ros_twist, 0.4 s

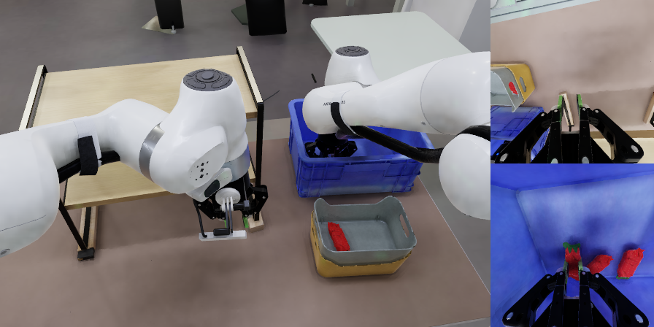R 605 -343 28, 0 0 -100, -11 -99 0, 22. L 383 -66 155, -2 -10 -100, 10 99 -10, 32. Camera -69 -11 806, 68 -11 -73, -16 -99 0

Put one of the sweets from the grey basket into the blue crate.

right_twist: {linear: {x: 0.000, y: 0.000, z: -0.008}, angular: {x: 0.00, y: 0.01, z: 0.00}}
right_gripper: {position: 0.042}
left_twist: {linear: {x: 0.000, y: 0.000, z: 0.000}, angular: {x: 0.00, y: 0.00, z: 0.00}}
left_gripper: {position: 0.032}
